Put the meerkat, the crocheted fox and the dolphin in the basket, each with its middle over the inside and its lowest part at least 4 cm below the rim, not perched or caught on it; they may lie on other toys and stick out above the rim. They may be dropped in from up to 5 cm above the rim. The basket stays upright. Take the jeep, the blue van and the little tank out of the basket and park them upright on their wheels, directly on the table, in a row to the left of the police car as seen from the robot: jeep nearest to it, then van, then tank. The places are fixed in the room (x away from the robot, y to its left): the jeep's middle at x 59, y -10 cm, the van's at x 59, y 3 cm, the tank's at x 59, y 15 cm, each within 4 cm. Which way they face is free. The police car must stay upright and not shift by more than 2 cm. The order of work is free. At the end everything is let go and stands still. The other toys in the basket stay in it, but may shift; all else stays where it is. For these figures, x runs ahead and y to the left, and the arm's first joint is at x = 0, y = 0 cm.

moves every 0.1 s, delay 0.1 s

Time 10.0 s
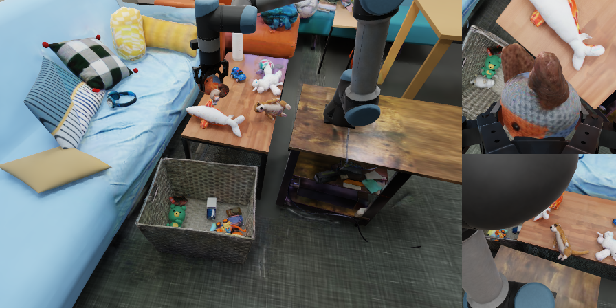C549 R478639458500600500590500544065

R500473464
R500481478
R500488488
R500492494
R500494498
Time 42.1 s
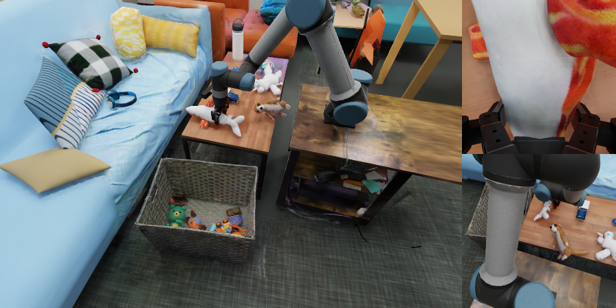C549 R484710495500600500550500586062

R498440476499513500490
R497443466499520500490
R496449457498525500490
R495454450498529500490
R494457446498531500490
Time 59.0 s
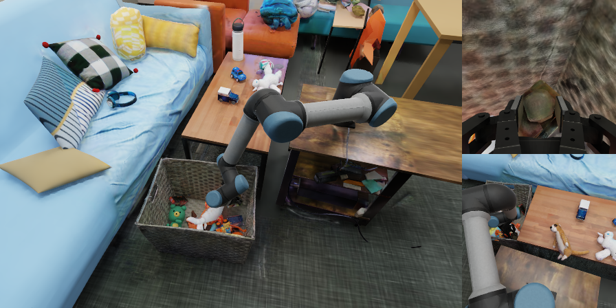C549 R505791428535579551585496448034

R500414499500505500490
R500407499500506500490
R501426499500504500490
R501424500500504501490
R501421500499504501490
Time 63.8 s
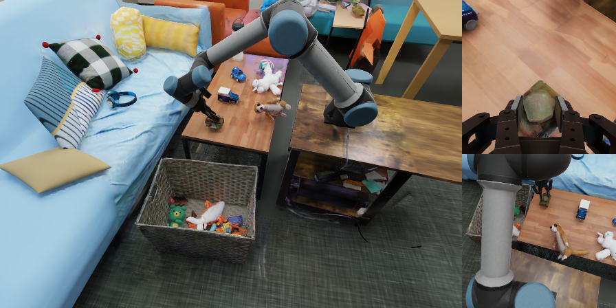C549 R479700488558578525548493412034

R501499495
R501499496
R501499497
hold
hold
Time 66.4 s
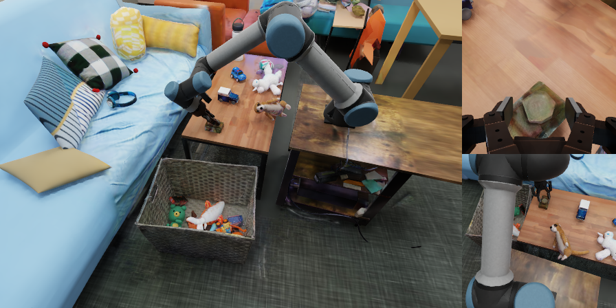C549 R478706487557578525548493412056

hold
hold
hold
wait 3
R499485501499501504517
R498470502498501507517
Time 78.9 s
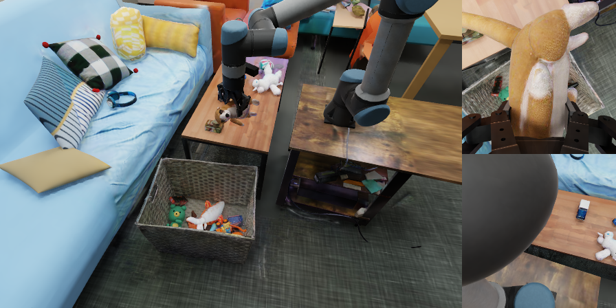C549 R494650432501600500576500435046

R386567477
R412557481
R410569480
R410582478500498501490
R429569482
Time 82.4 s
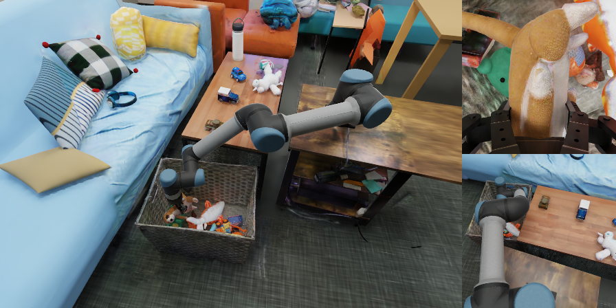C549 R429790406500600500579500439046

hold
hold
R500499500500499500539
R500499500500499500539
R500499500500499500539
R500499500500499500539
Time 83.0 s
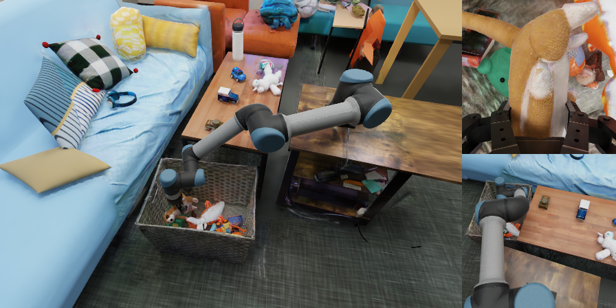C549 R429790406500600500580500440053

R500499500500500500532
R500499500500500500517
hold
hold
R499498500
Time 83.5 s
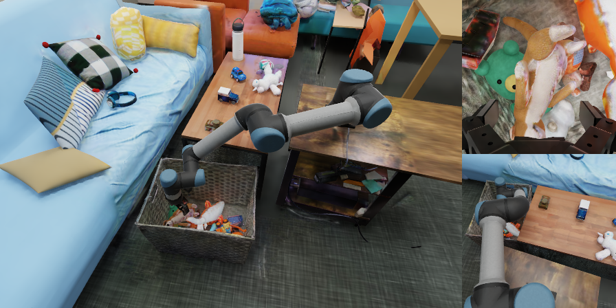C549 R430790406500600500580500440085

R499498500
hold
hold
hold
hold
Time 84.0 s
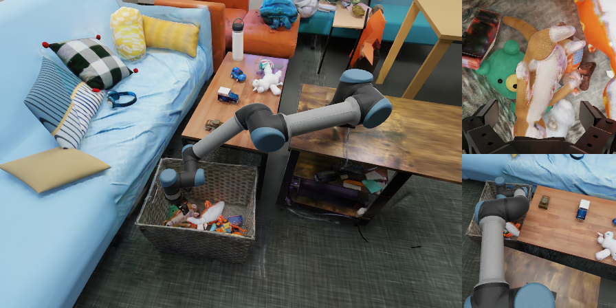C549 R429789406500600500580500440085

R500487500
R500473500
R509458500502503497500
R518446501504506495500
R534445501508511491488
R547447502511515488488
R555453502513517486481
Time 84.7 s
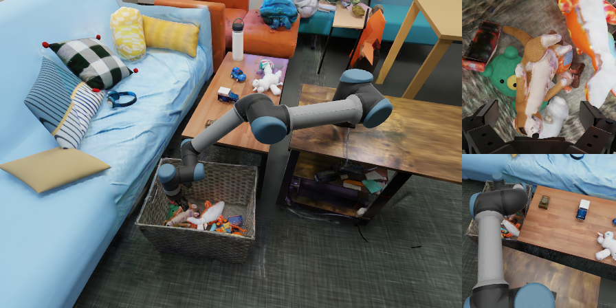C549 R434776406505600504576499435085

R560457502513519485481
R553465502512516487489
R546471502510514489490
R532481501507509492500
R520488501504506495500
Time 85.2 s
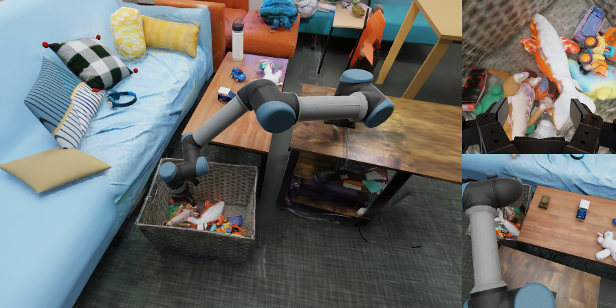C549 R449765407519597514564498423063

R511494501503503497500
R506497501
R503499501
hold
hold
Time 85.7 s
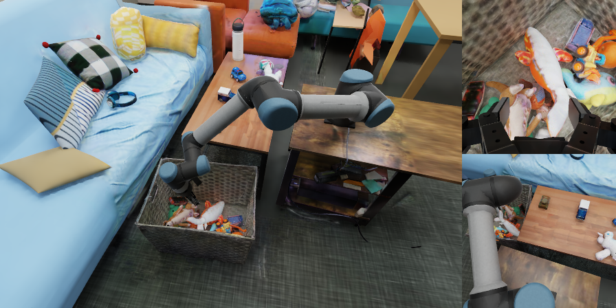C549 R452763407522596515561498421063

hold
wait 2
R514517498501503498500
R552557495504509493500
R605606494509517487500
R599600495508516488500
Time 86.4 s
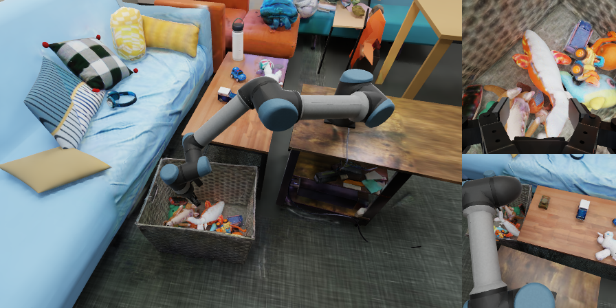C549 R456767407524596516559499420063

R581580497507513490500
R608593501510516488500
R585571502508512491500
R614586506512515488500
R590566506509511491500
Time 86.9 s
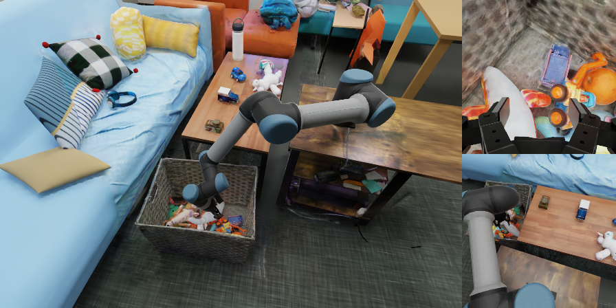C549 R487796407539590520545501411063

R586560507509511491500
R561541506506507494500
R541527504504505496500
R525517503502503497500
R514510502
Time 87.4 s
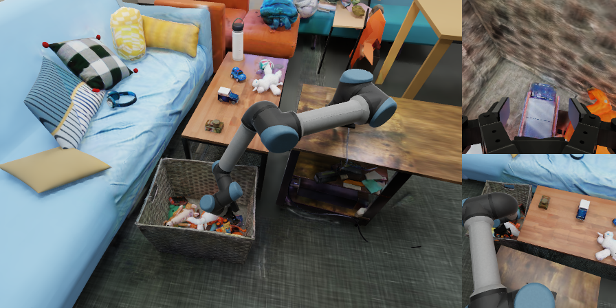C549 R506809408547585523537505407063

R509507501
R506505501
R505504500
R503503500
R502502500
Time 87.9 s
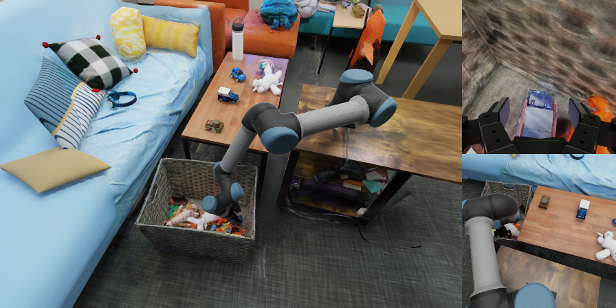C549 R509811409548585523536505407063

hold
hold
R498499500
R498499500
R498499500
R498499500
R498499500
R498499500
R498499500
R498499500
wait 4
R502502500502502501500
R504505500503504501500
R506508500504507502500
R508510500505508502500
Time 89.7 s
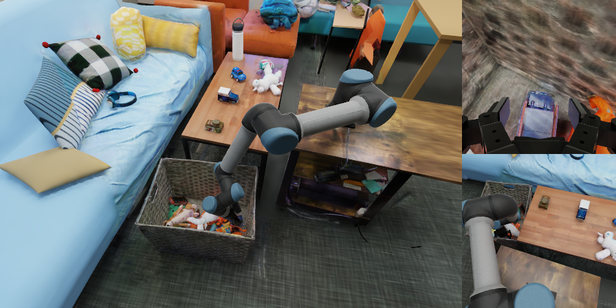C549 R509811409548585523534506406063

R508515501504507502500
R507518502503505501500
R506521502502503501500
R505523502
R504524502
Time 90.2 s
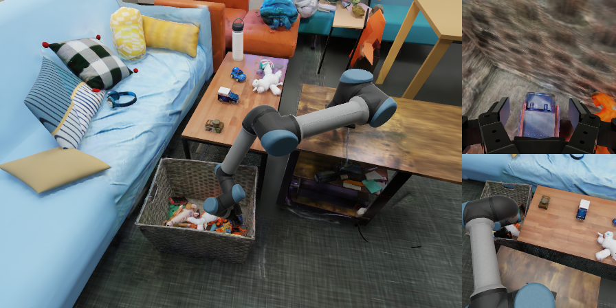C549 R510815409547585523529510405063

R503524503
R503525503
R503525503
R503521503
R504517503
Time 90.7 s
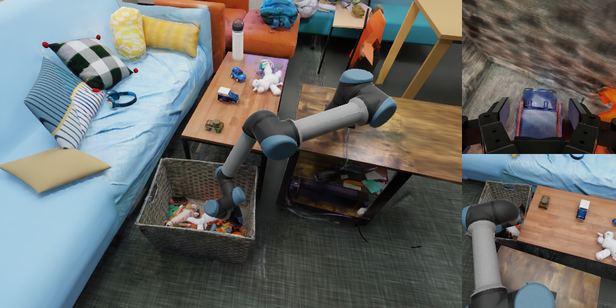C549 R509821409547585523529510405063

R504512502500500499460
R504509502500500499460
R504506502500500499460
R504505502
R504504502500500499460
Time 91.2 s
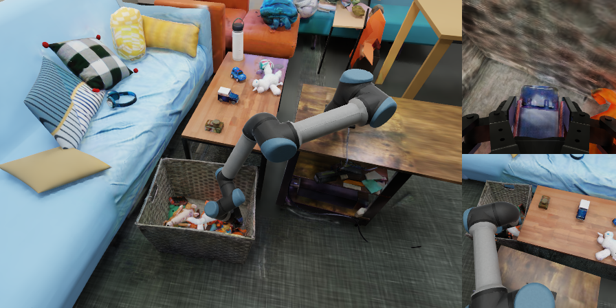C549 R509823409547585523529510405048

R504504502500500499460
R504504502500500499460
R504504502
R504503502
R504503502
R504503502
R504503502
R504503502
R502494504
R500485505
R498475506
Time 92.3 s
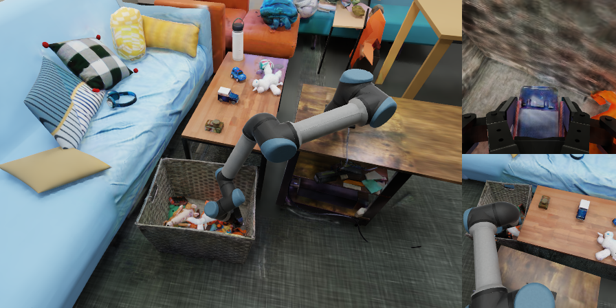C549 R510823410548585523529510405047

R496468506
R495460505
R494454505
R495440504500502500490
R496427503
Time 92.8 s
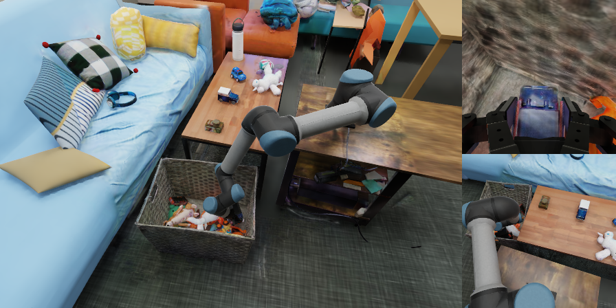C549 R509814411548585523529510405047

R498415502500504500490
R499408501500504500490
R500427500500503500490
R501425500500503500490
R501422500500503501490
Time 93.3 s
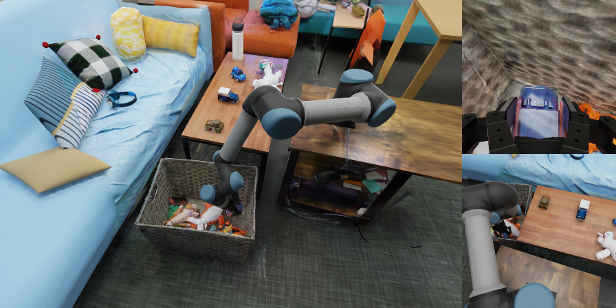C549 R508789412549584522526510404047

R501415500500504501490
R501407500500504500490
R501427500500504500490
R501425500500503500490
R501423500500504500490
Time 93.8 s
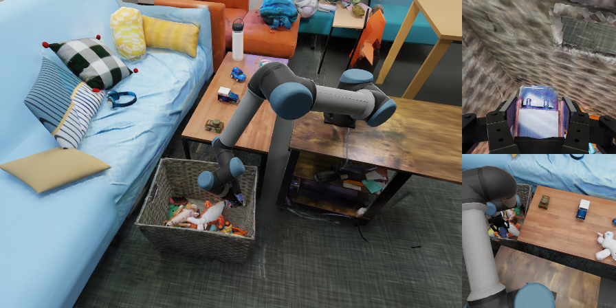C549 R508765412549585521523510403047

R501415500500504500490
R500408501500504500490
R501427501500503500490
R500426506500503500490
R500424511500503500490
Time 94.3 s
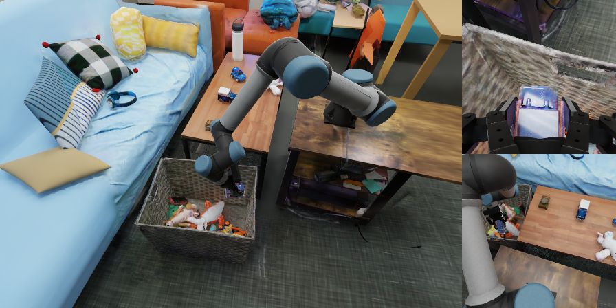C549 R508742412550585519520510403047

R498418520500504500490
R497413527499505500490
R498432524499505500490
R497434532500507500490
R496435539500509500490
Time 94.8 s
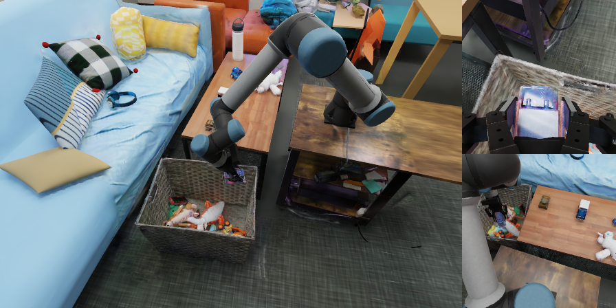C549 R507721417551585517516510402047

R494435550500511500490
R492433560500512500490
R494449549500510500490
R493452555500510500490
R493454560500510500490
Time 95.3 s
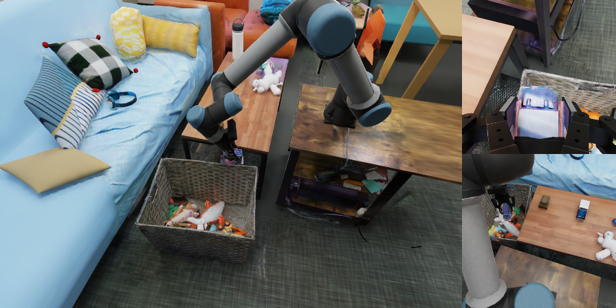C549 R504703431552585512506510401047

R491453568500511500490
R490450575500512500490
R493461559500509500490
R492460562500509500490
R491459564500509501490
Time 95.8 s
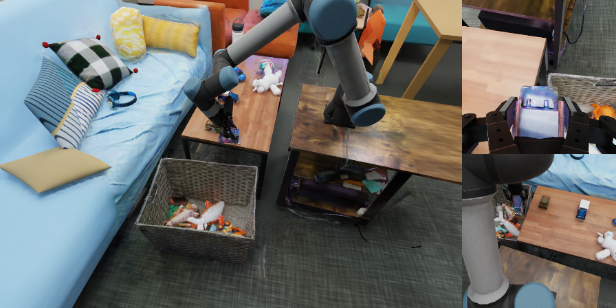C549 R501689450553584506495510401047

R490456569500510501490
R489453573500511501490
R491457565500510500490
R492463556500509500490
R495474538500506500490
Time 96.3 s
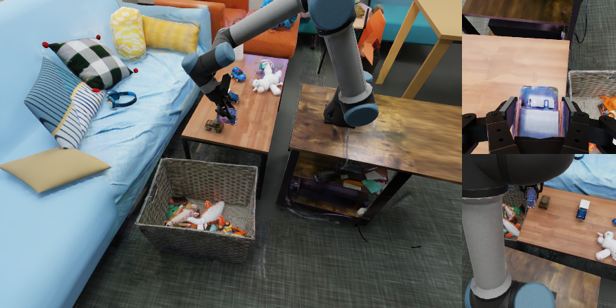C549 R498676471553585500484510402047

R497483524500504500490
R498490513
R499494507
R499496503
R499497502
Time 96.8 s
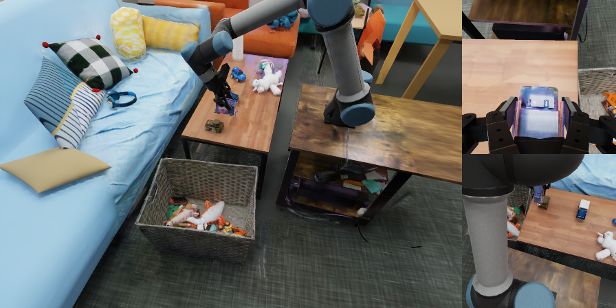C549 R497672477554584498481510402047

R499498501
hold
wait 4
R493518522501501500490
R481556571503503500490
R476595620504505500490
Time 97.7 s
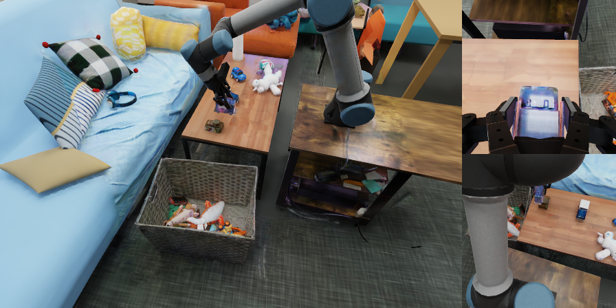C549 R496673479553585498481510402047

R479588611504505500490
R487569586502504499490
R494561575502504499490
R498542549
R500530533
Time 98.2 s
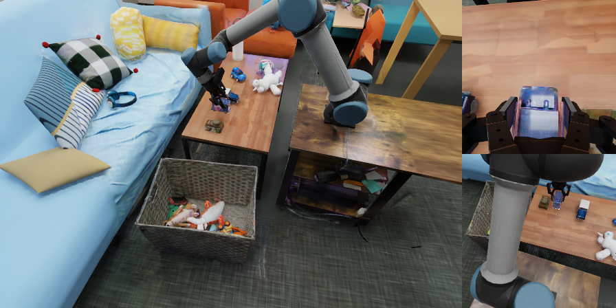C549 R490694507553585499476513404047

R501519519
R501511510
R501507504
R501505502
R501504501
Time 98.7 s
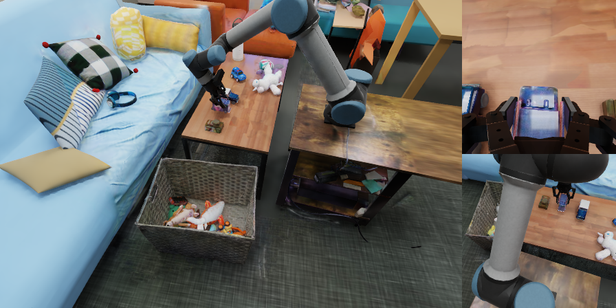C549 R490699514553585498475514404047

R501503500
hold
hold
hold
hold
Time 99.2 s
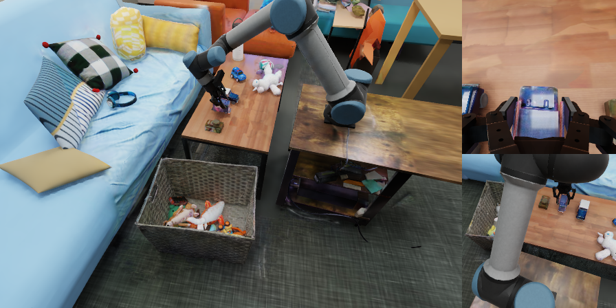C549 R490700514553584498475514404047

hold
R500504499
R500509499
R500514499
R500519498
R500518498
R500515498
R500511498
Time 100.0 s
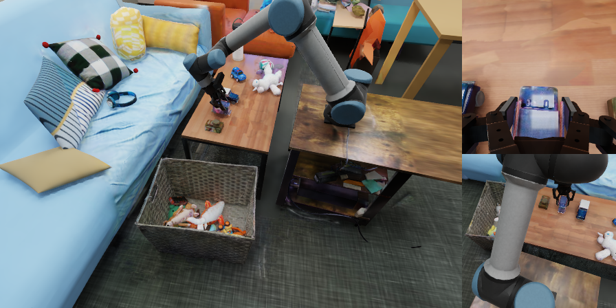C549 R490704514553585498475514404047

R501508498
R501506498500500500524
R501504498500500500524
R501503498500500500524
R501502498500500500524
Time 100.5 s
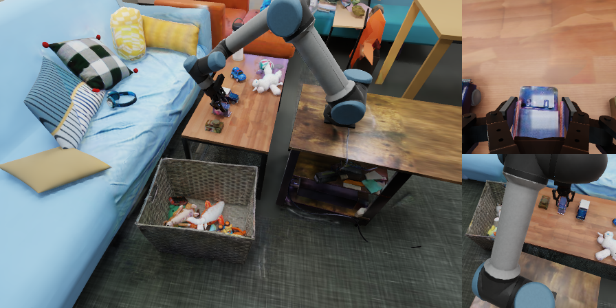C549 R490706514553585498475514404050

R501501498500500500519
hold
hold
hold
hold
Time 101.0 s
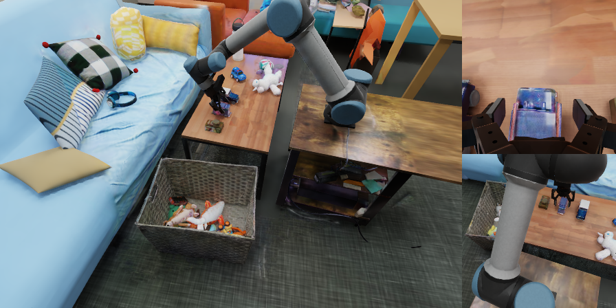C549 R490707513553585498475514404071

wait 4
R499488499
R498477498
R498458496
R497442496
R497433496500500500510
R498428498500500500510
R498436499500500500513
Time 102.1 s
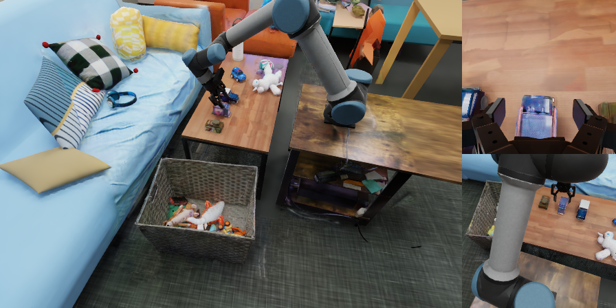C549 R490695512554584498475514404072

R499445500500500500513
R499461500
R499475500
R498485500
R498491500
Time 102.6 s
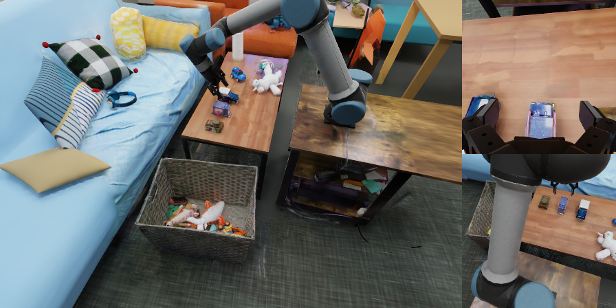C549 R490681512554584498475514404085

R498495501
R499498501
hold
hold
R500502500
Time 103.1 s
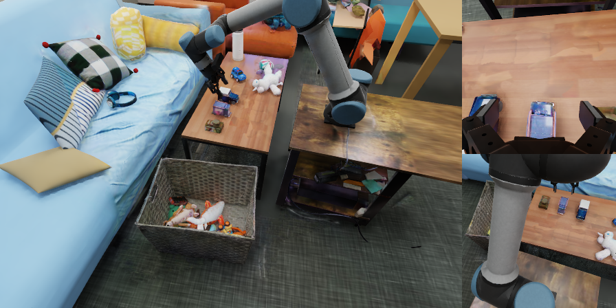C549 R490679512554584498475514404085

R500502500
R500502500
R501502500
R501502500
R501502500
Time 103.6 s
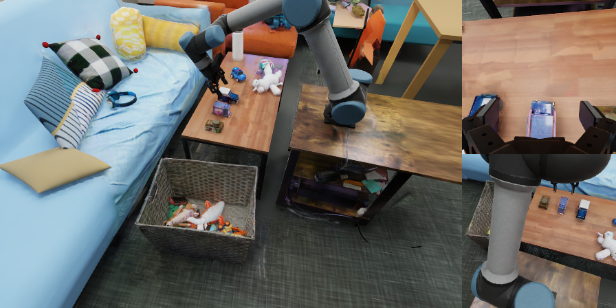C549 R490679512553585498475514404085

R501502500
hold
hold
hold
hold
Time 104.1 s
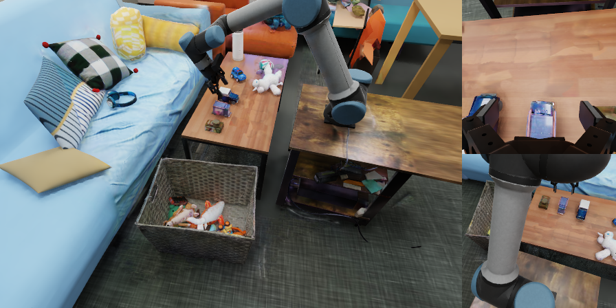C549 R490679512554584498475514404085

hold
hold
hold
hold
hold
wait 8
done
